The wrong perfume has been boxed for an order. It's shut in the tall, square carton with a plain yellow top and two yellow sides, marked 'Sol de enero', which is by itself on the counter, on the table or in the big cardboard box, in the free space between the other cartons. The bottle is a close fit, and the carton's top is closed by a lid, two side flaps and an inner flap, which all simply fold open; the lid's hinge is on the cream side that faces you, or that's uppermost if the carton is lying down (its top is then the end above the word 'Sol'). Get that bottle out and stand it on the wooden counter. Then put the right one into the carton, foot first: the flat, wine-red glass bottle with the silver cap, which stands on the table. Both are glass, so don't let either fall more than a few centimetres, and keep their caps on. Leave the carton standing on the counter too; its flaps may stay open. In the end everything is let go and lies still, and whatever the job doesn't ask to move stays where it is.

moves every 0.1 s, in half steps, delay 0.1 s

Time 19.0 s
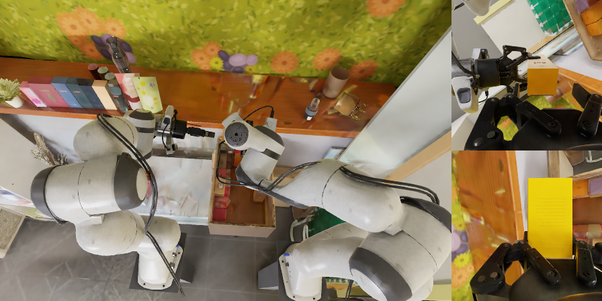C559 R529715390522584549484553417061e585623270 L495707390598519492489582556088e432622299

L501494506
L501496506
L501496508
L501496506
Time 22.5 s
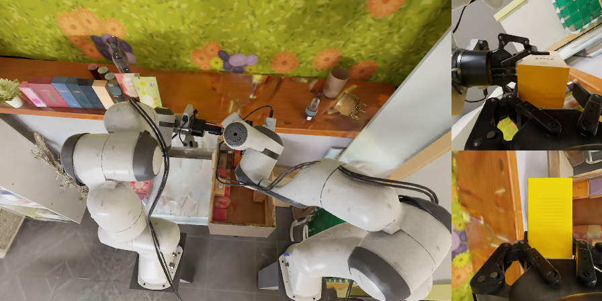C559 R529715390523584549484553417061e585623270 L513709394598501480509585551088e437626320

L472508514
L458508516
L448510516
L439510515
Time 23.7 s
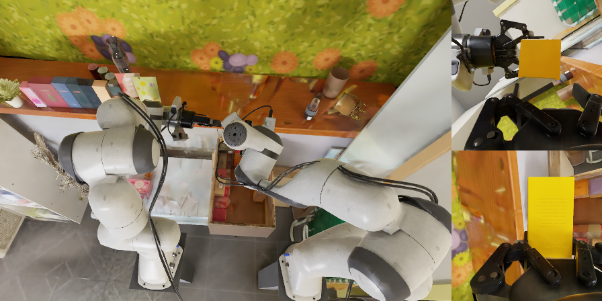C559 R528715390522584549485553417061e584623270 L502705404598501482509584553088e434628324

L490562475
L471562450
L455558430
L455558412
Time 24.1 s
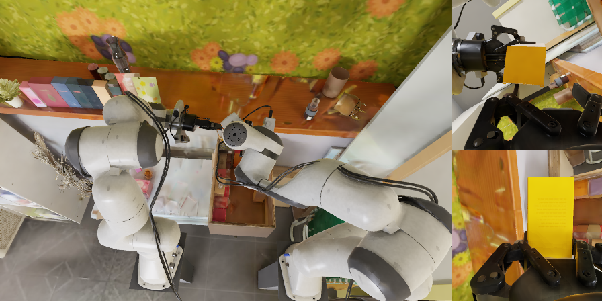C559 R529716390523584549486553416061e585623270 L501713402598500482509585551088e435630328

R501494504 L461564395
R497488508 L475556398505504503500
R492482513505502505490 L494554390505504505500
R493488509 L507544394505502505500
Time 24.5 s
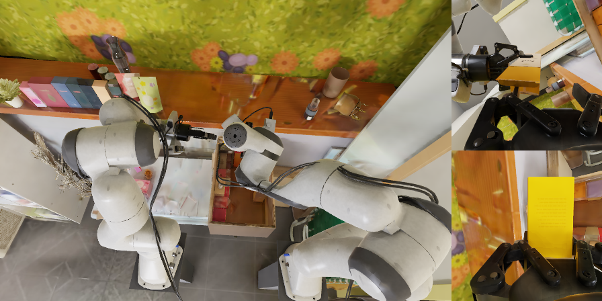C559 R529715390523584549485553416061e585623270 L496720394598500482509586551088e433629328

R498504502 L509496436508496515500
R502516498 L511454476512490525500
R501520496 L513414508513486533500
R501520496 L514390524511482537500
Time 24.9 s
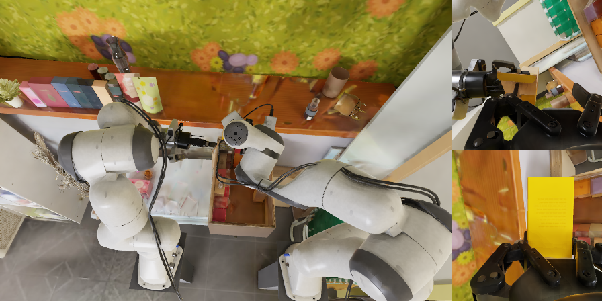C559 R528712391522584550484554417061e585623269 L497720389599505484504585552088e433627320

R501520496 L512414512508484527500
R501520496 L508448499505488518500
R501520496 L504484487501492510500
R501518496 L504510485501494508500
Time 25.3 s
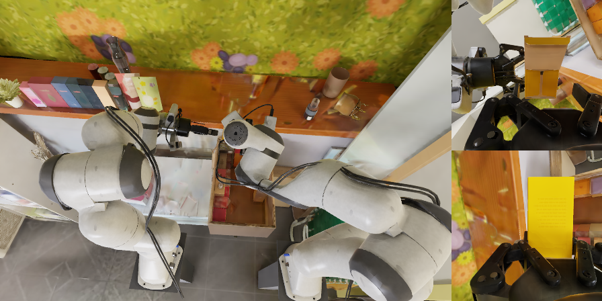C559 R528713391522584550484554417061e585623269 L498707392598515489493583556088e433623306

R501516496 L504518487499494506500
R500510498 L505514489501496506500
R500504498 L505510489501496506500
L505508491501496506500
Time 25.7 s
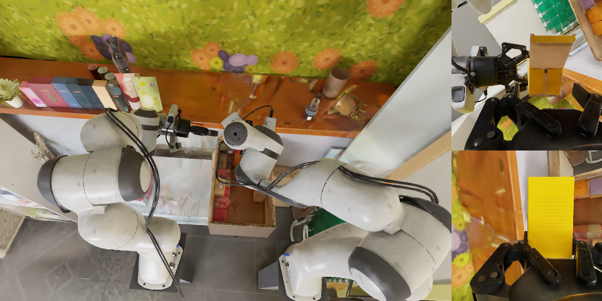C559 R529715390523584549484553417061e585623270 L498708392598516490493583555088e433623305

L505508491501496506500
L505508491501496506500
L505508491501496504500
L505508491501496504500
L505506491
L503504492
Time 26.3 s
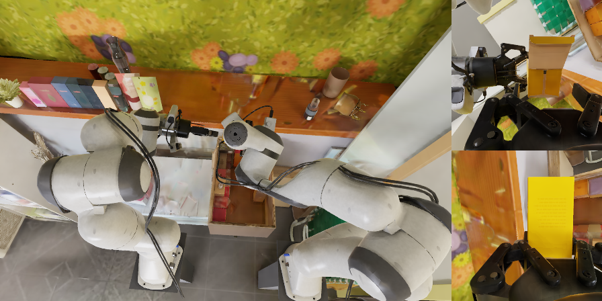C559 R529715390522584549484553417061e585623270 L498708392598516490492583555088e433623305

L503502493
L503502493
L503502493
L503502493
L503502493
L503500493
L503498493
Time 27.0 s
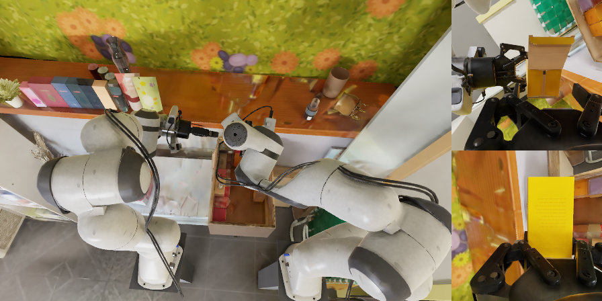C559 R528715390522584549484553417061e585623270 L499709391598517491491583555088e433622304

L501498496
hold
hold
hold
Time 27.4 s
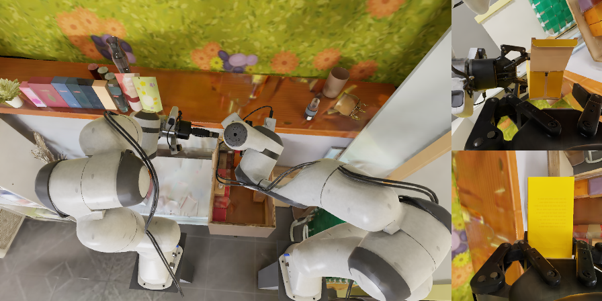C559 R529715390522584549484553417061e585623270 L499709390598518492490583555088e433622302

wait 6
R519476503504496487490 L522490499504498487500
R535450505506492473490 L546478495506494473500
R535450503506492473490 L545480491508496473500
R541432504507490467490 L555476486511496466500
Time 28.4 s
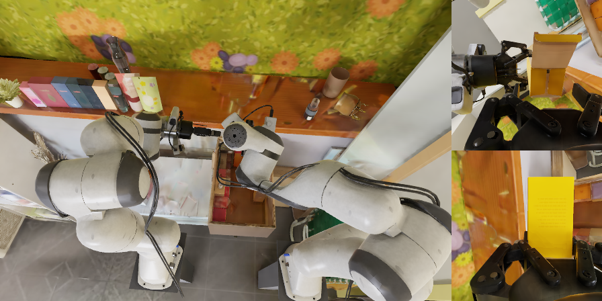C559 R532712390527581552489556418061e585623268 L503706391599510495494583556088e433622302

R544418508508488460490 L559470485512496460500
R536432509505490467490 L545476489511496466500
R536424509507490465490 L551472489513496464500
R538418511506488461490 L555464492514494460500
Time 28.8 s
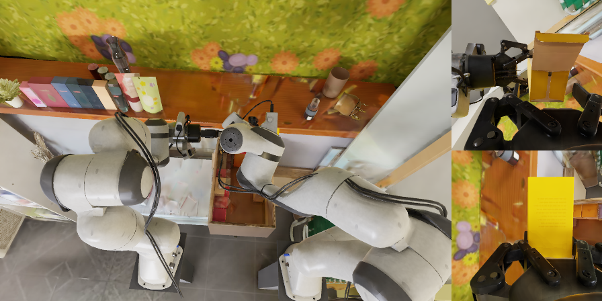C559 R537703390536574557501561420061e586624263 L511702389600494498506581558088e435623305

R544408510508486454490 L566450493517492451500
R544400510509486450490 L574448491517492449500
R542396508509486448490 L572446492519490449500
R539394506509486448490 L566446493519488449500
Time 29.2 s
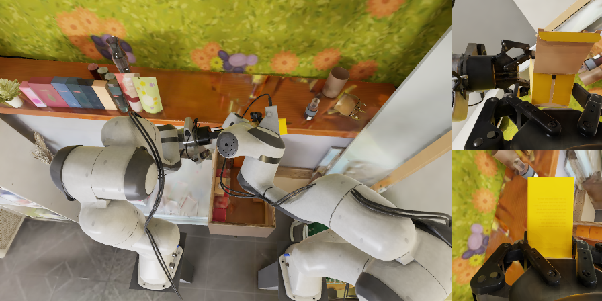C559 R542693391545563563517563424061e587625259 L521695388597474501520575563088e437623309

R537394507509486448490 L556444494519486449500
R535394505511486448490 L550446495519484449500
R533394503510486446490 L544446498519484447500
R531396502510486446490 L542446498519484447500
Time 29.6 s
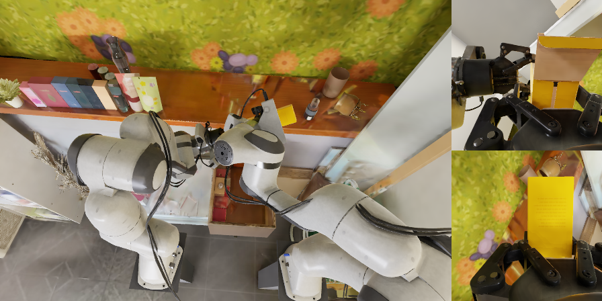C559 R547679391554547570538561430061e587627254 L530686386587451504533564569088e442625316

R530400498510486446490 L542446500517484447500
R530402496510486446490 L543448504517482449500
R529406492510488446490 L543448506519482449500
R529408490510488446490 L543448506519482447500
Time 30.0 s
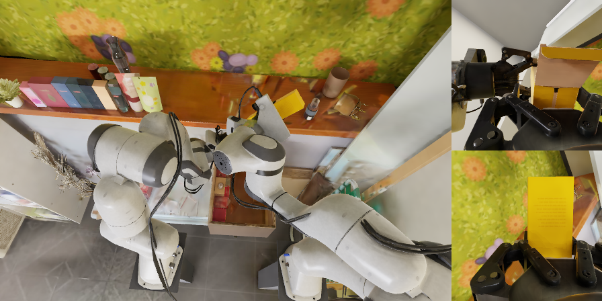C559 R551663391558525578560552439061e588629248 L538676384570429506543549576088e448629325

R525412488510488446490 L541448506519480447500
R522414487510488446490 L541450506516480445500
R517438490506492461490 L527468508512484460500
R511462494503496475490 L514484512510488472500
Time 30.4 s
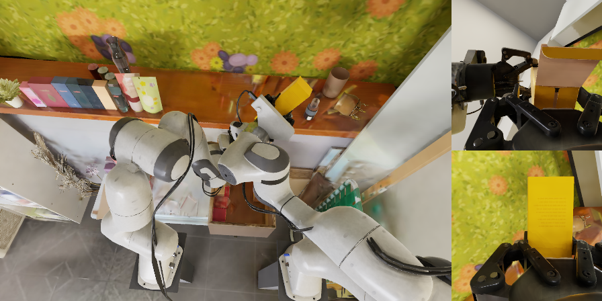C559 R553653390557508581573541445061e589631243 L544668383554416505547535581088e454633331

R504480499500498486490 L498496516508490485500
R501488506499498490490 L490498516506492489500
R499492508499498494490 L488498514505492491500
R499492508 L487498510505494493500
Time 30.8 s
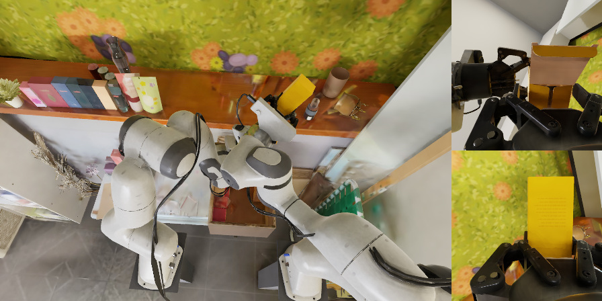C559 R554650388557503582575537446061e590633240 L546667383548413505547531583088e457636334

R499490508 L487498510505494493500
R497490508 L487498510505494493500
R497490508 L487498510505494493500
R497490508 L487498510505494493500
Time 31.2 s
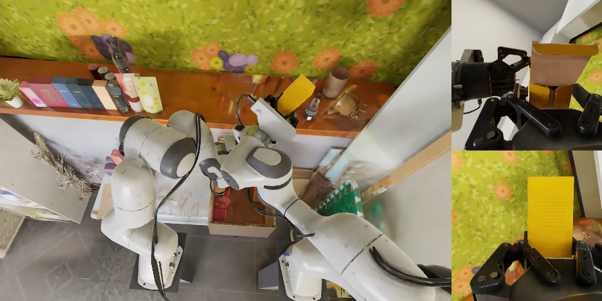C559 R555651388557503582576537446061e590633240 L546667383548412505547530583088e457636334

R497490508 L487498510505494493500
R499490508 L489500510503494495500
R499490508 L493502509
R499492506 L495502505
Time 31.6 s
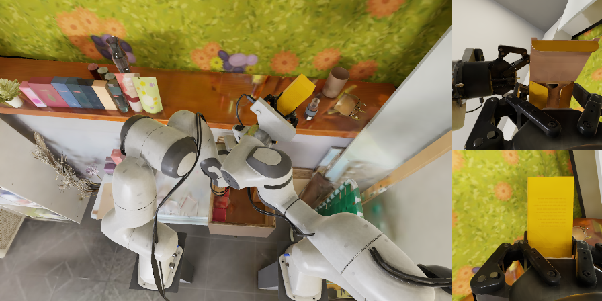C559 R554650389557503582576536446061e590633240 L545667384546411504546528584088e458637335

R499494506
R499494504
R499494504
R499494504
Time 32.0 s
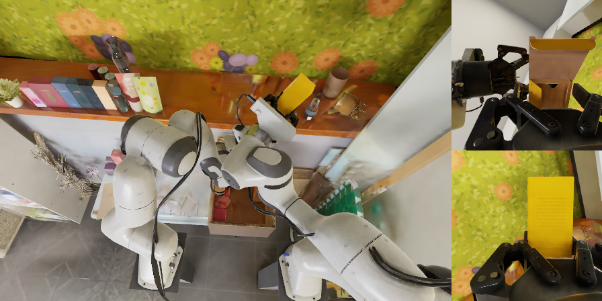C559 R554650389557503582576536446061e590633240 L545667384546411505546528584088e458637336

R499494504
R499494504
R497496505
R495500505 L501498496
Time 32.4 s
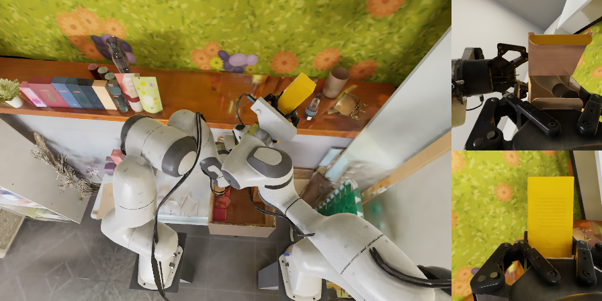C559 R555649389557502582577535446061e590633240 L544667385546411505545528585088e458638336

R495502505 L503498495
R495502505 L503498495
R495502505 L503498495
R495502505 L503498495
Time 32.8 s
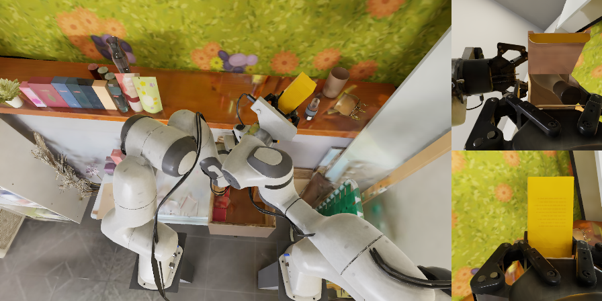C559 R555649389557502582577535446061e590633240 L544668385546411505545528585088e458638336

R497496507 L501504494
R501490506 L497510494
R503484508 L495516495
R507480507 L493524495498500502500
R509476505 L491528493
R511474505 L489532494
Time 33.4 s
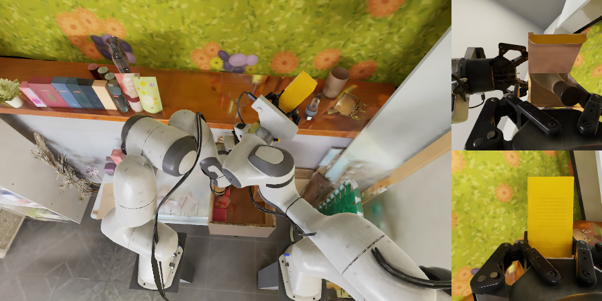C559 R556648389557502582577535446061e590633240 L544668385545411505545528585088e458638337

R511474505 L487532492
R511478505 L485528492
R509482505 L485526492500500502500
R509486507 L485524492
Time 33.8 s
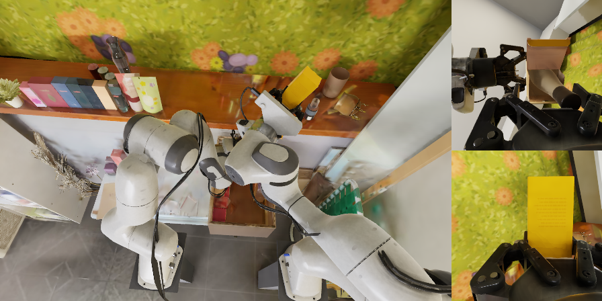C559 R557643389557502582577535446061e591634239 L543673385546411507545529585088e459640339

R507492505 L489516492
R505498505 L491510491
R501502506 L493504491
R501504506 L495502491
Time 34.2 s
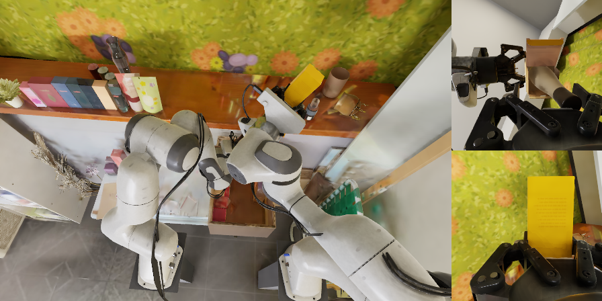C559 R558641389557502582577535446061e591634238 L542675385546412507544530585088e459641340

R499506506 L495500491500502502460
R501506506 L495500491500502502460
R501506506 L495500493500502502460
R501506506 L495500493500502502460
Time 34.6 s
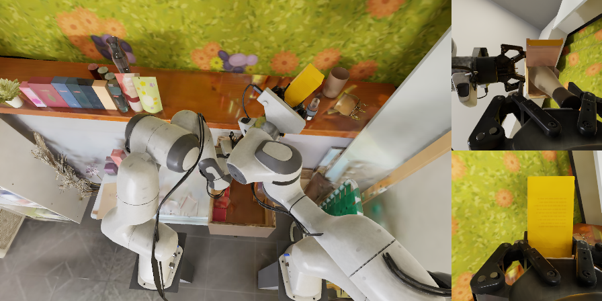C559 R558641389557502582577535446061e591634238 L542675385546412507544530585071e459641340

R499506506 L495498493500502502460
R499506506 L495498493500502502460
R499506506 L495498493500502502460
R499506506 L495498493500502502460
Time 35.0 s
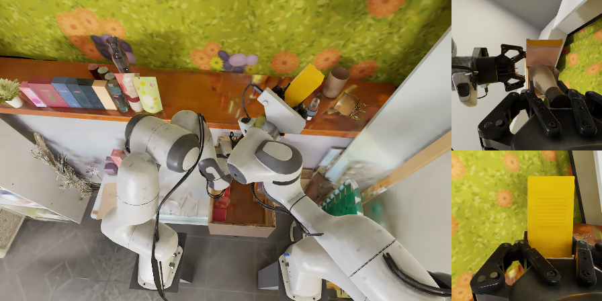C559 R558641389557502582577535446061e591635238 L542675385546412507544530585040e459641340

R499508506 L495498493502502502464
R499508506 L495498493502502502466
R499506504 L497496492502502502466
R499506504 L497496492500502500466
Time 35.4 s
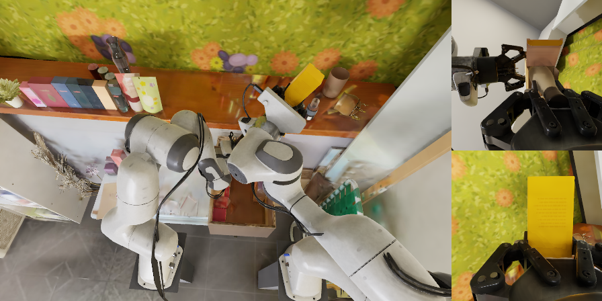C559 R558641389557502582577535447061e591634238 L542676385547412507544530584034e459641340

R499506504 L497496492
R499506504 L497496492
R499506504 L497496492
R499506504 L497494492
R499506504 L497494492
R498506502 L499494494
R498504502 L499492494
L499492494
